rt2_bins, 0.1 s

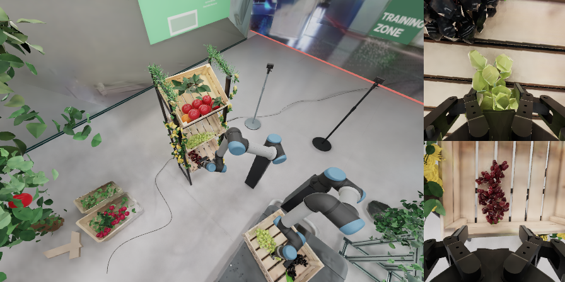R 450 -713 121, -21 -65 -73, -97 24 7, 85. L 619 243 43, -1 -5 -100, 97 -23 0, 54. Camera 988 -97 1559, -45 -41 -79, -67 74 0

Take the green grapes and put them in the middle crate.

0 133 145 140 134 132 145 0 128 128 131 128 128 128 212
